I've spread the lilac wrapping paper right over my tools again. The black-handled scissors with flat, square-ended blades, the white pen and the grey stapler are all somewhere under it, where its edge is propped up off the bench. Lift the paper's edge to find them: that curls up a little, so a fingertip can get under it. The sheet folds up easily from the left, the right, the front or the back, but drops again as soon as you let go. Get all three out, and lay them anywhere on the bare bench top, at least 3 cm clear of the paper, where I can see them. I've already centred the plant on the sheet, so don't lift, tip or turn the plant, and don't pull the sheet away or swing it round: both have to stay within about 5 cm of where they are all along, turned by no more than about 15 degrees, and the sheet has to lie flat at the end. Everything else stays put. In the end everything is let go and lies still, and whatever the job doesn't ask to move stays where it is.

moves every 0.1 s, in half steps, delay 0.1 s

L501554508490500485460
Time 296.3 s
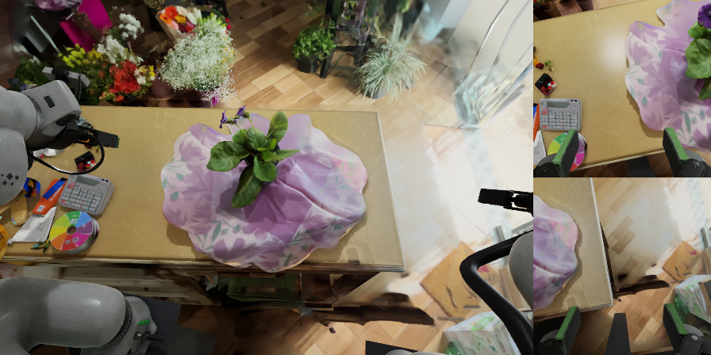C561 R619640316510587548598499482085e578598171 L404642355509588546598501480086e391596207

L502606518477498469460
L503638529472500460460
L504624533476500465460
L505618527476500465460
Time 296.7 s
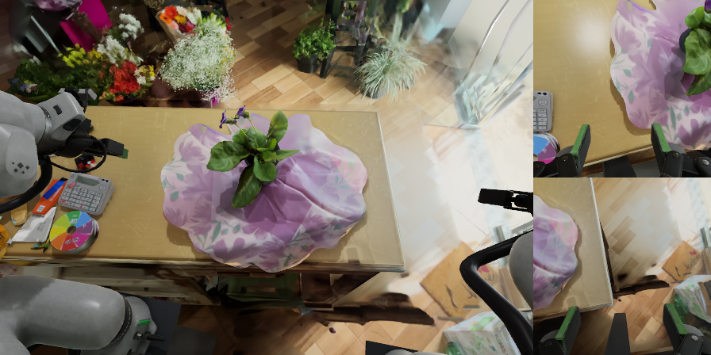C561 R619640316510587548598499482085e578598171 L404663358527591532596478483060e386587220

L501622526476500463460
L503626529476500463460
L502624530476500463464
L502622532476500463473
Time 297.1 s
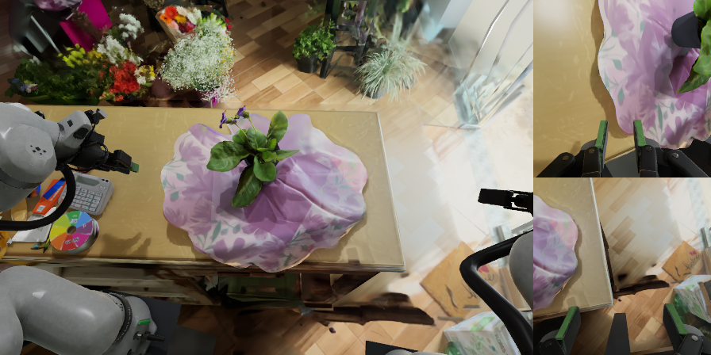C561 R619640316510587548598499482085e578598171 L404689362550585516587451490023e381576249

L501610526478500467483
L499570526488500478492
L506564521492500483500
L505540511495500487500
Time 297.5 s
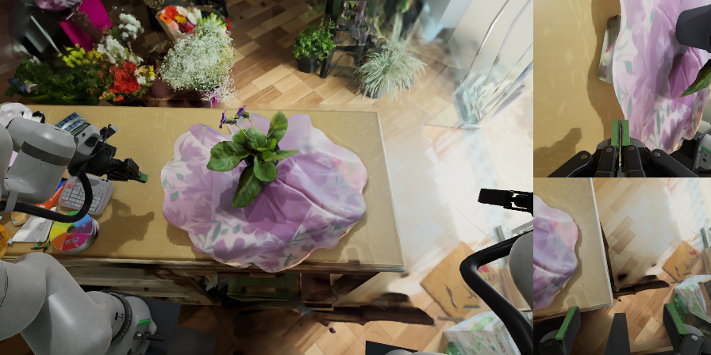C561 R619640316510587548598499482085e578598171 L405709366565575505576435499000e395575286

L505570511491500487500
L518576514495500493500
L519590506
L518556504
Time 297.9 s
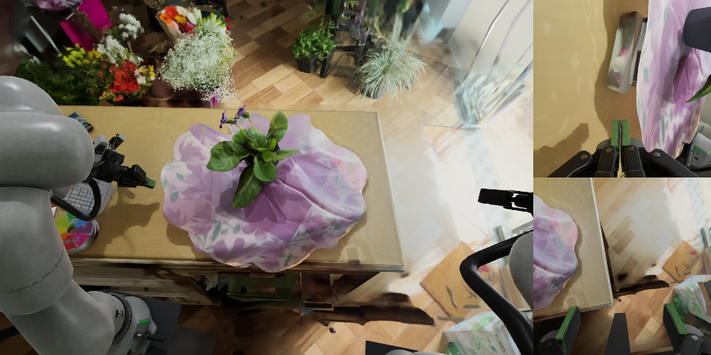C561 R619640316510587548598499482085e578598171 L407724367570571501571430502000e410584307

L511520505
L498502502
hold
hold
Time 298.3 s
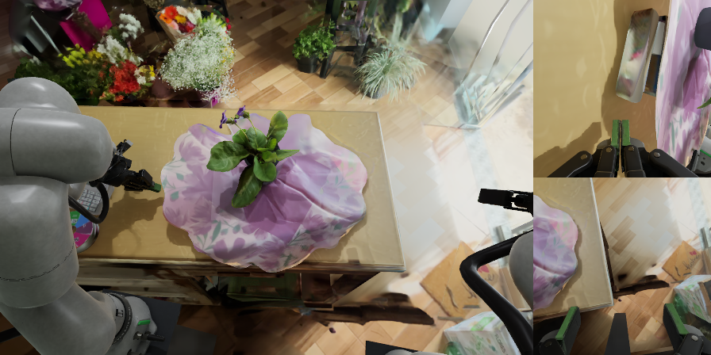C561 R619640316510587548598499482085e578598171 L409729367570571501571430502000e413587312

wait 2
L530500500
L559498497500498498500
L559474497
L534448498500498496500
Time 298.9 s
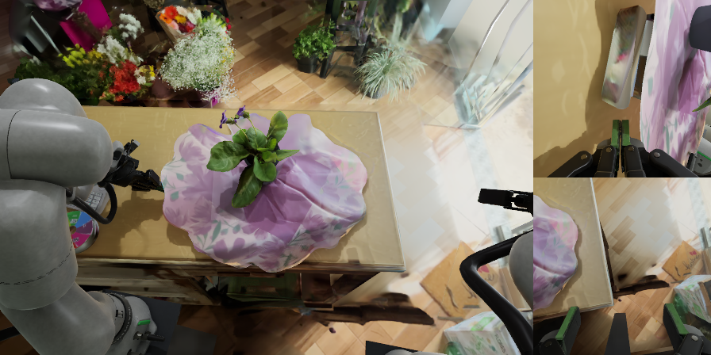C561 R619640316510587548598499482085e578598171 L416728367571570502570429502000e413586310

L530428502500500486500
L541434497499500478500
L555448496499502476500
L559452499501500478500
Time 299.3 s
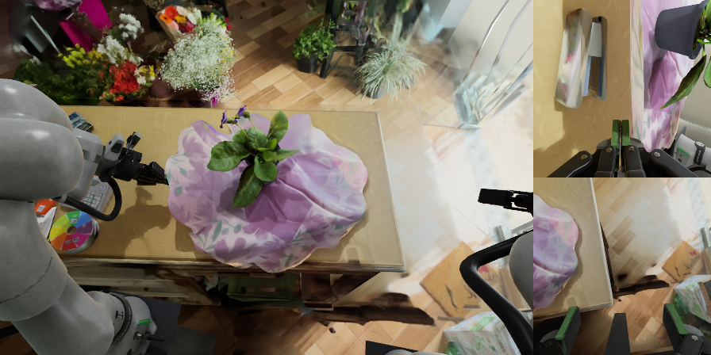C561 R619640316510587548598499482085e578598171 L425716368578562502562422502000e408580301

L564456502500500480500
L568460500500498484500
L572472500499500494500
L574478501500500502500
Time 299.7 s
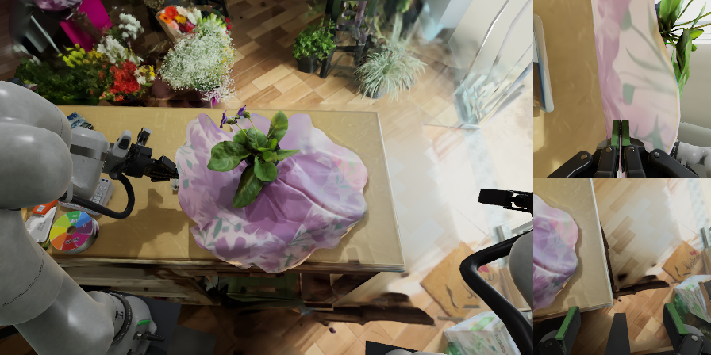C561 R619640316510587548598499482085e578598171 L438707368586551502551414501000e407579298

L558532503501500512500
L538584500500498518500
L516610500498498536500
L509592505498500550500
